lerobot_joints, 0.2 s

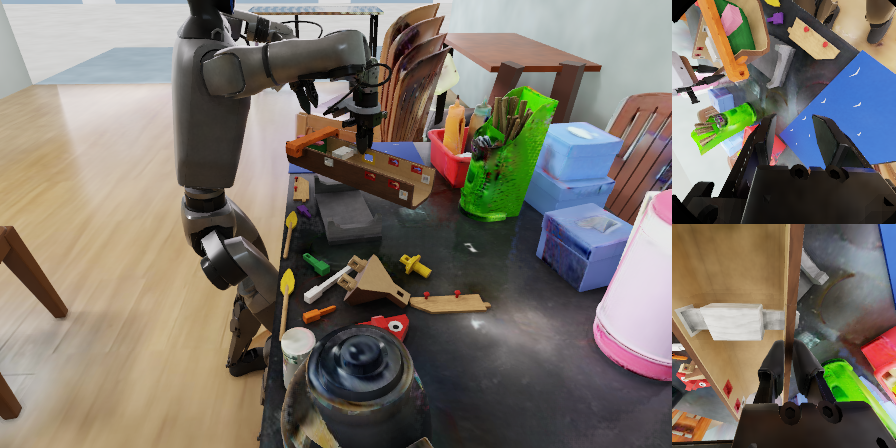R joints -109 -55 100 -11 22 32 66, 278 -101 155, -1 0 -100, 88 47 -1, 8. L joints -89 90 -91 4 20 -60 -18, 247 152 185, 13 -59 -80, -16 78 -60, 40. Camera -124 -886 519, 33 78 -54, 92 -39 0
{"right_j1.pos": -108.6, "right_j2.pos": -55.5, "right_j3.pos": 100.3, "right_j4.pos": -10.7, "right_j5.pos": 22.2, "right_j6.pos": 31.9, "right_j7.pos": 66.4, "right_grip.pos": 10, "left_j1.pos": -89.1, "left_j2.pos": 90.1, "left_j3.pos": -90.6, "left_j4.pos": 4.0, "left_j5.pos": 20.0, "left_j6.pos": -59.7, "left_j7.pos": -18.3, "left_grip.pos": 49}

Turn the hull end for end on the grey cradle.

{"right_j1.pos": -109.4, "right_j2.pos": -56.9, "right_j3.pos": 101.8, "right_j4.pos": -11.4, "right_j5.pos": 16.7, "right_j6.pos": 20.1, "right_j7.pos": 68.0, "right_grip.pos": 0, "left_j1.pos": -89.1, "left_j2.pos": 90.1, "left_j3.pos": -90.6, "left_j4.pos": 4.0, "left_j5.pos": 20.0, "left_j6.pos": -59.7, "left_j7.pos": -18.3, "left_grip.pos": 50}
